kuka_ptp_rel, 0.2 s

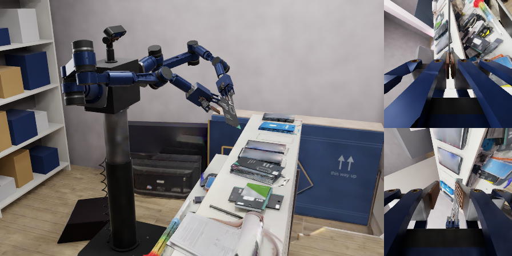R joints 12 32 -109 -109 -34 -17, 591 -99 523, 60 56 -58, -70 1 -72, 29. L joints 2 22 -96 41 -24 -78, 582 143 489, 46 -72 -52, -68 9 -73, 2. Camera 1024 -1677 1022, -32 88 -34, 94 34 0

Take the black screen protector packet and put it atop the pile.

R: PTP_REL {A1 1.28, A2 3.02, A3 0.93, A4 0.68, A5 0.98, A6 1.21}
R: GRIP(30.1)
L: PTP_REL {A1 -1.20, A2 5.66, A3 3.96, A4 1.47, A5 2.17, A6 -6.20}
L: GRIP(0.0)
